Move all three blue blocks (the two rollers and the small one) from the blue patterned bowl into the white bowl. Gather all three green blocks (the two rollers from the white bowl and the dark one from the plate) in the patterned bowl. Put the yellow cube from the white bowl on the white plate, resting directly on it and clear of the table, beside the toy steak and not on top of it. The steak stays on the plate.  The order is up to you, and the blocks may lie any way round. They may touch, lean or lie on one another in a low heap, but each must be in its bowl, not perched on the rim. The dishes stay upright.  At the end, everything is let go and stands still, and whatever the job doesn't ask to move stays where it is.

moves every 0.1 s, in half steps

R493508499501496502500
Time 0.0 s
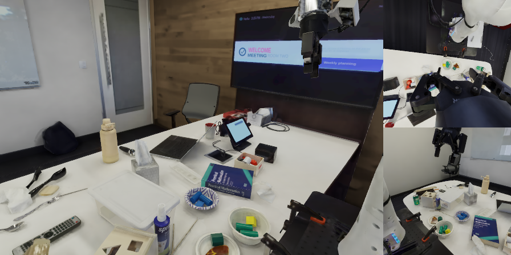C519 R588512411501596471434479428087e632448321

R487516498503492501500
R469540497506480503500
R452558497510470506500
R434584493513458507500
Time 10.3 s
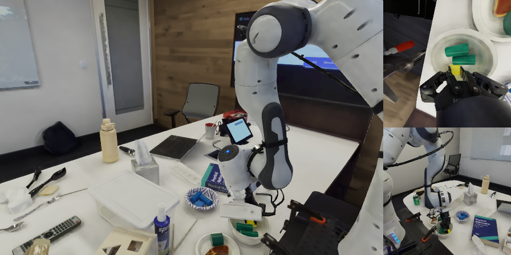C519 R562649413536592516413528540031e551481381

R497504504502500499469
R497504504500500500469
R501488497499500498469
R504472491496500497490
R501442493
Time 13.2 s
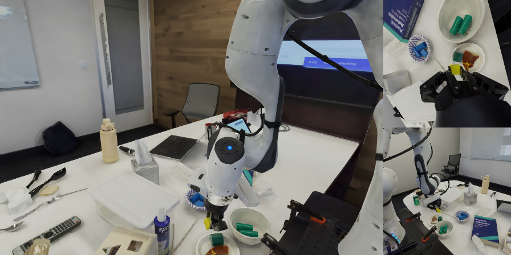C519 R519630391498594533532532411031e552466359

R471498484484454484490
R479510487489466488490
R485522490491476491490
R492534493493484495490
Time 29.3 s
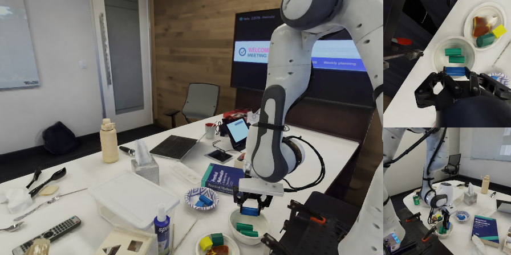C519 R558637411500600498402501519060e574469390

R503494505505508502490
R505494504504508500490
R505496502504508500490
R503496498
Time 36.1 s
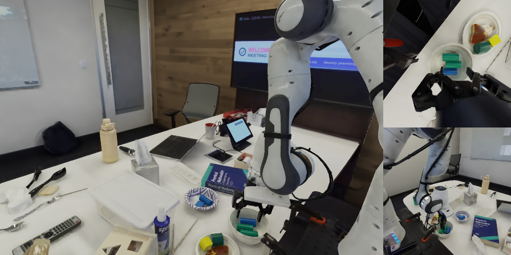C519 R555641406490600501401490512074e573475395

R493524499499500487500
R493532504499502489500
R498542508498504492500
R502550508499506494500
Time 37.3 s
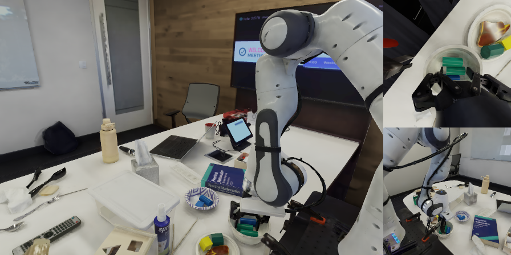C519 R554651405494600500401494510074e566484398

R494514510
R496512509
R495512507
R496512505
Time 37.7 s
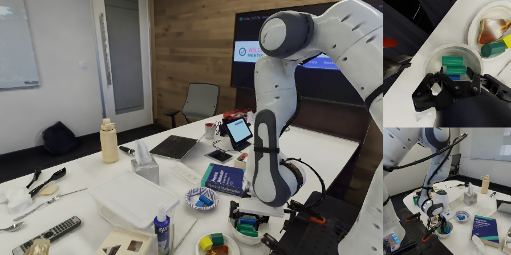C519 R554652406495600501401495512074e565485398

R495510503
R497506502
hold
hold
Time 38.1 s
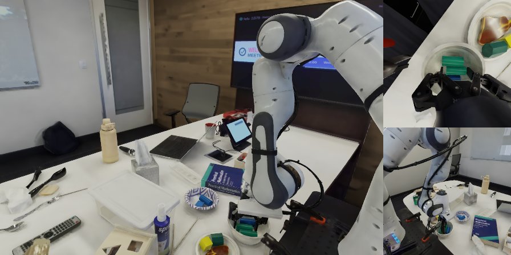C519 R554653406495600501401495512074e564486397

hold
hold
hold
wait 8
R500498500500500500460
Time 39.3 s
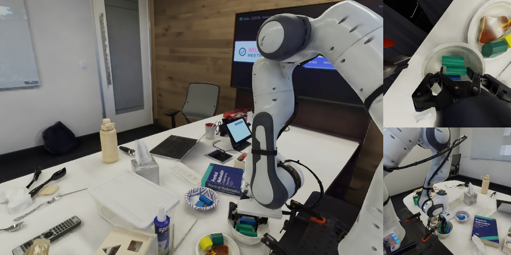C519 R554653407495600501401495513074e564486397

R500498500500500500460
R500498500500500500460
R501498497499500498460
R503482494497500499460
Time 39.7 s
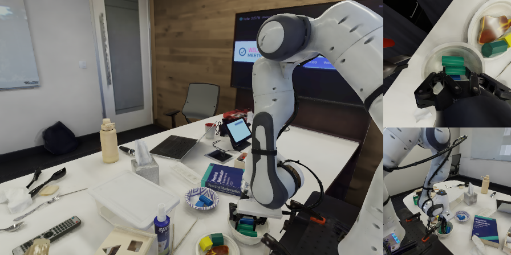C519 R554653407495600501401495513061e564486397

R508464489496500497460
R509434488496498497460
R511408487
R506390494496494497490
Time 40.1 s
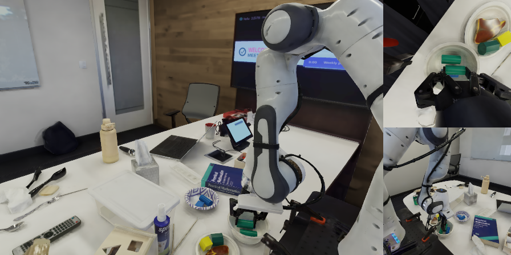C519 R553648407495600502401495513061e566481395

R502382499496490497490
R479400523496470497490
R456422545496450497490
R432450576498428497490
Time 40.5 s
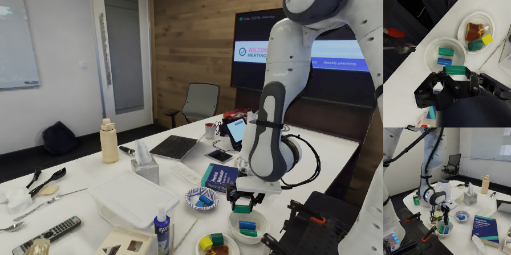C519 R548633412495600501400495499061e573467387

R413476603500414496490
R400494621500406496490
R392506631499402494490
R389516634499400494490
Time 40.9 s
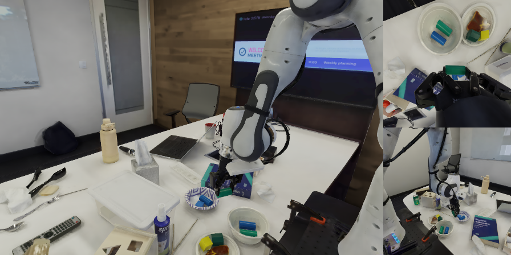C519 R535628426496600501408496462061e577466388

R387524634499400494490
R394530623499408494490
R401534614499414494490
R421544589497432495490
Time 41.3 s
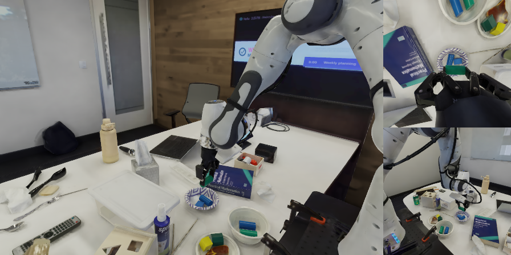C519 R518627446498600501437499422061e576475397

R440552570497446495490
R465562544498466497490
R481568527498478497490
R492566514498486497490
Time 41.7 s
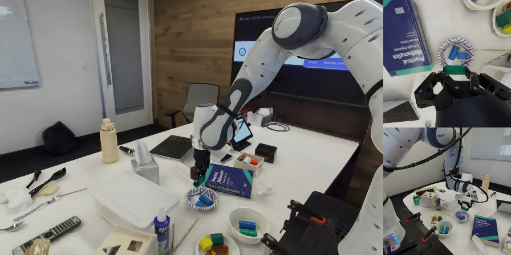C519 R513634452499600500450499414061e574484402

R495560512498488497490
R497546511499490498490
R498536513501490497490
R499524514501492497490
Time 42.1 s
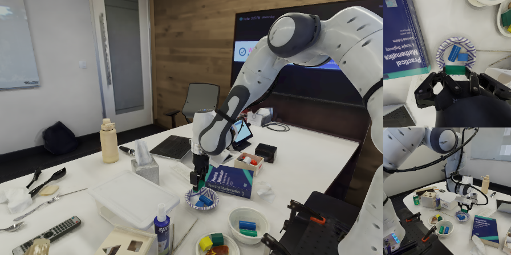C519 R512639452499600499450498413061e573488404

R501518513502492499490
R500516512502492499490
R501514511501492497490
R500514509501492497490
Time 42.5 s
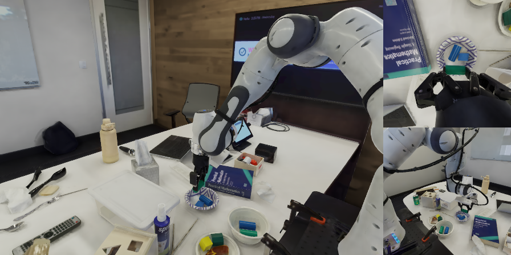C519 R512639452499600499451498413061e573489404

R500514509501492497490
R502514508501494497490
R503510505
R501506502
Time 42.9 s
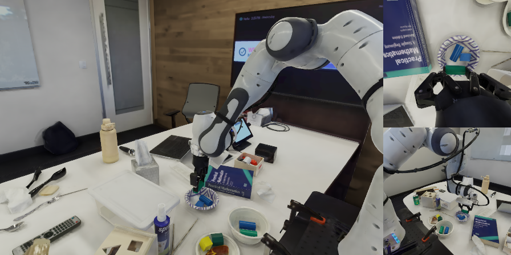C519 R512641453499600499453499412061e573490405

hold
hold
R501496497
R502496499
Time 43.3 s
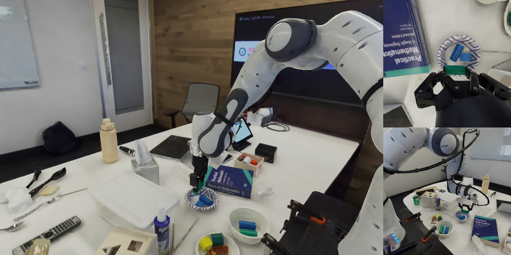C519 R512641453500600499454499411061e572491405

R502496499
R502496499
R502496499
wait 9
R503500496
R503504496
R503508496
R503508496
R501508497
R498508497
R498506497
R498506497
R499506498
R499506498
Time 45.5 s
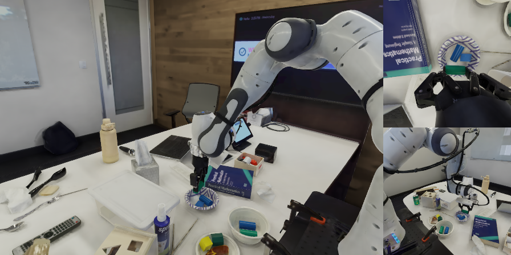C519 R513641453500600499454500411061e572490405

R499506498
R497506499
R497506499
R497504502
R497502502
R497502504
R496502505
R496502505
R495500503
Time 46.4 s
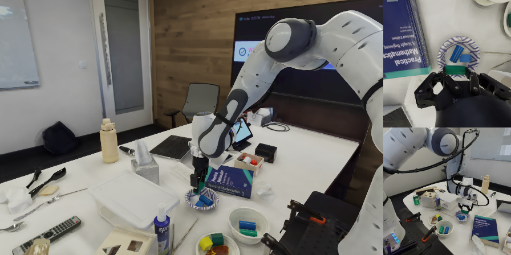C519 R513642453500600499453499412061e572491405

R495500503
R497500502
hold
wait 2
R498506501500504500490
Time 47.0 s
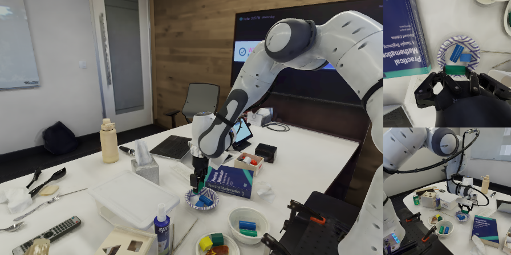C519 R512642453500600499453499412061e572491405

R498512501500508500490
R496520500500512500490
R496528500500514500490
R496532500500510500490
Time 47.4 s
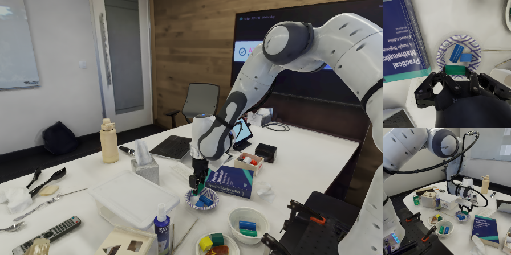C519 R512644453500600499449499414061e571493405

R496532500500506500490
R497526502
R497518502
R497510504500502500514
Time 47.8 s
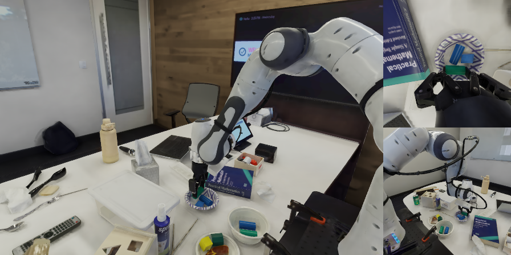C519 R512648453500600499447499415061e570496406

R497504504500502500506
R497500504500502500506
R498500501
hold
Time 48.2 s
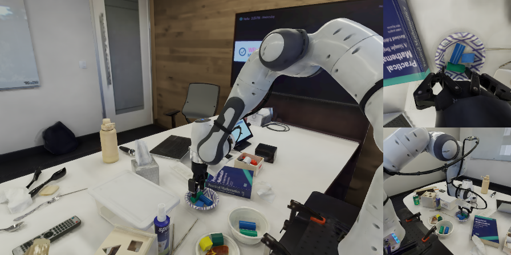C519 R512649453500600500447500415067e569496406

hold
hold
hold
hold
hold
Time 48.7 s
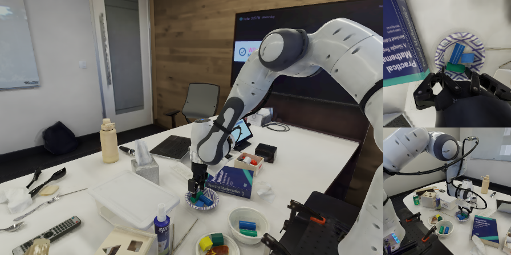C519 R512649453500600500447500415067e569496406

R513486491495508503474
R526472481489516509474
R537446475482528517476
R545420470476538522486
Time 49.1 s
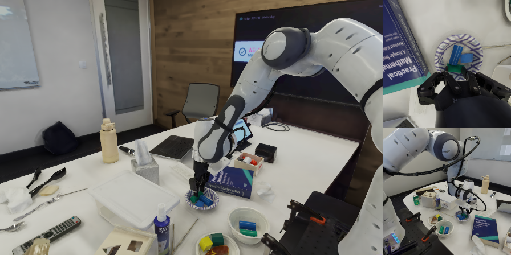C519 R513647452495600495438493422043e573495407

R551408472475540525495
R552408469475536525500
R542440468481524520500
R529474466484512513500
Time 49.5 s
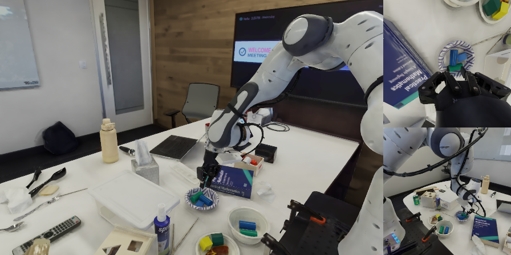C519 R520638452482597486424478438040e587489410

R516504466490504508500
R501520470496498505500
R494526476498496505500
R495528482500494504500
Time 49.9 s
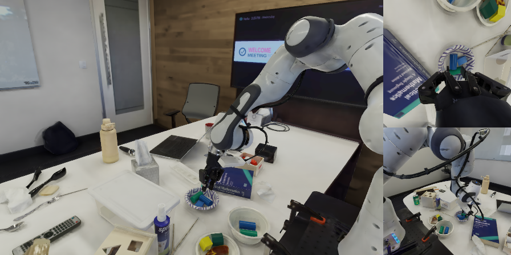C519 R521642449481597484423475441040e589490411

R496522489500494504500
R499514494501494502500
R498506501501494502500
R497500504501494502500
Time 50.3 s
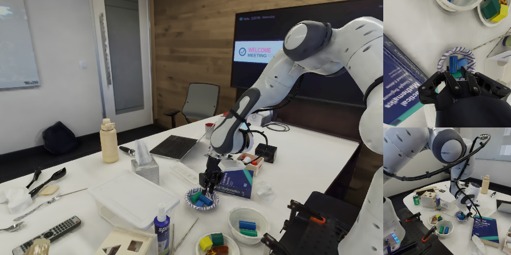C519 R521644448480597483423474442040e589492412

R497496504503494501500
R498496501501494502500
R498496501501492502500
R500496500501494502500
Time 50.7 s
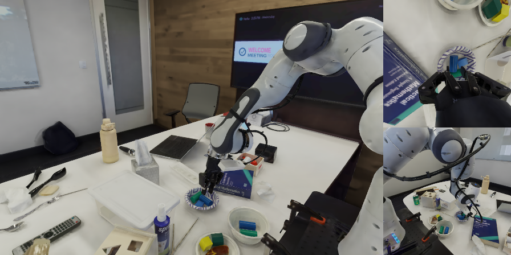C519 R521644448480597483424474440040e589493412

hold
hold
hold
hold
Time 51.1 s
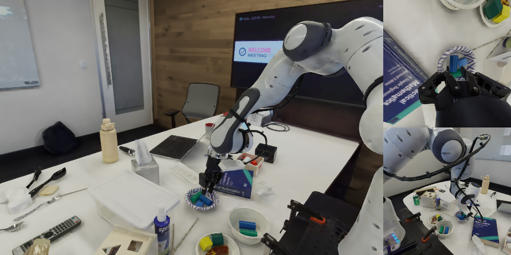C519 R521644449480597483425474439040e589493412

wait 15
R501504497
R501506497
R502506499
R500506500
R501506502
R501506502
R501506502
R501506502
R501506502
R501506502
R501506502
R501506502
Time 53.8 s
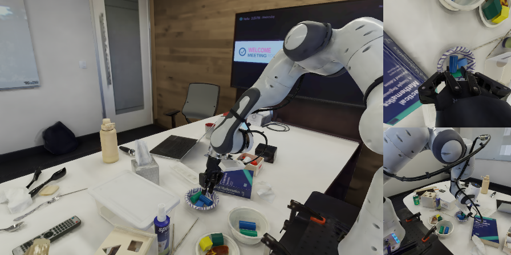C519 R521644448480596483425473439040e589493412

R499504503
R499504503
R497502504
R497500504
R496500505
R495506503
R494510501
R490522499
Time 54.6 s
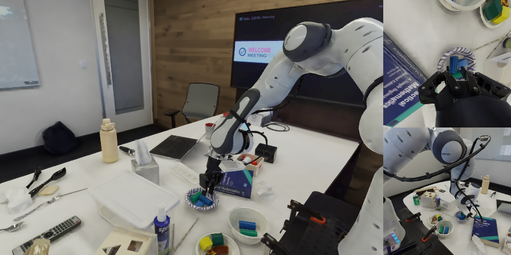C519 R521645448480596483425473439040e589494412

R489530497
R487538498
R487540498
R487538501
